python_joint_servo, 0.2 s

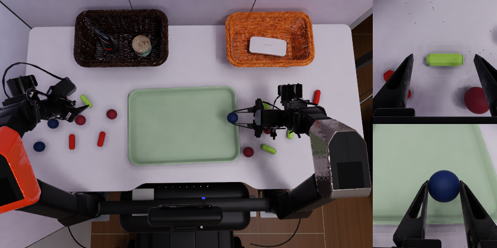R joints 3 109 -49 14 68 -86, 282 -165 81, 9 95 -31, 99 -3 17, 34. L joints 17 107 -63 23 -33 61, 361 346 56, 45 -42 -79, -77 -63 -10, 68. Camera 145 -2 874, 15 -1 -99, -2 -100 0
right.servo_j([0.059, 1.908, -0.847, 0.247, 1.190, -1.495])
right.gripper.move(0.034)
left.servo_j([0.305, 1.865, -1.098, 0.405, -0.574, 1.069])
left.gripper.move(0.068)

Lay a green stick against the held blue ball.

right.servo_j([0.064, 2.001, -0.868, 0.259, 1.222, -1.537])
right.gripper.move(0.000)
